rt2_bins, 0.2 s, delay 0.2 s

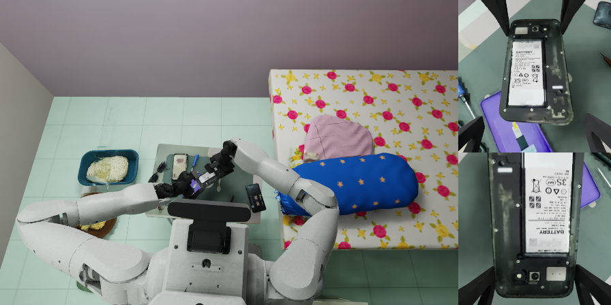R 484 26 91, -26 30 -92, 76 65 0, 71. L 404 123 115, 46 -54 -71, -77 -64 -1, 88. Camera 34 -45 1362, 40 2 -92, 7 -100 1

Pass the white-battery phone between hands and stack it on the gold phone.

0 128 128 128 128 128 128 173 132 124 125 128 128 128 4
